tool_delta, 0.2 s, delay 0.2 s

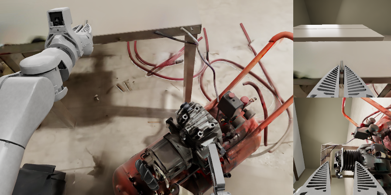R 122 713 213, -7 10 99, 8 99 -9, 74. L -244 525 564, -3 48 88, 100 1 3, 11. Camera 1353, -8 86 50, 100 10 0

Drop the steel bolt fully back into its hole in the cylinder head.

R504473494486501480546 L494523466494492543495
